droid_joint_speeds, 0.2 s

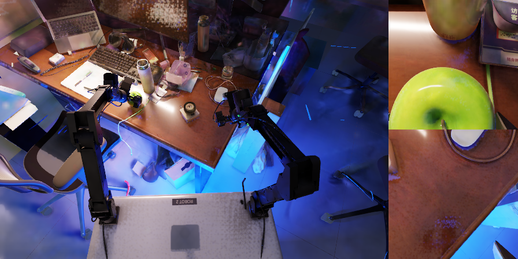R joints 15 80 66 -37 1 -1, 367 -213 139, 58 13 -80, 25 -97 2, 87. L joints 1 126 103 -31 19 24, 561 258 49, 53 -30 -79, -49 -87 1, 87. Camera -177 -33 886, 54 -2 -84, -4 -100 0

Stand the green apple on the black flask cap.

[-0.08, -0.10, -0.08, 0.02, -0.04, -0.02, 0.00, -0.01, 0.04, 0.04, 0.01, 0.00, -0.01, 0.01]
